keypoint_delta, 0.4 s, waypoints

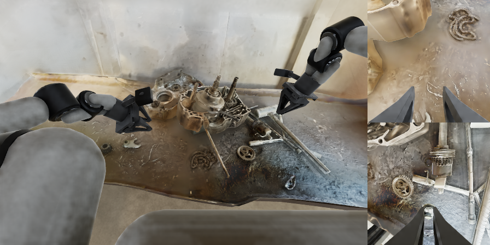R 326 408 452, -35 94 -3, 89 34 32, 10. L -112 410 393, 63 74 22, 15 17 -97, 32. Base. Camera 550, 0 72 70, 100 0 0

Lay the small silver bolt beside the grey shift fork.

R494466491428439489400446485 L544505482562414514562404502
